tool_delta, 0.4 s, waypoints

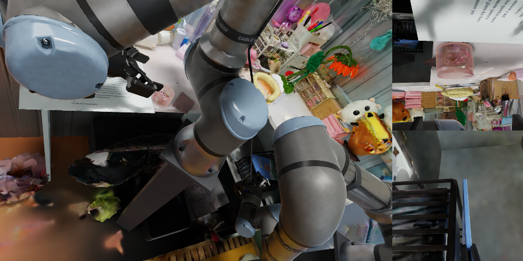R 713 700 442, 50 11 86, 11 -99 7, 6. L 67 350 428, 79 37 49, -51 -3 86, 88. Camera 833, 38 71 60, 88 -47 0

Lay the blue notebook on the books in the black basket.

R499491504500500500494
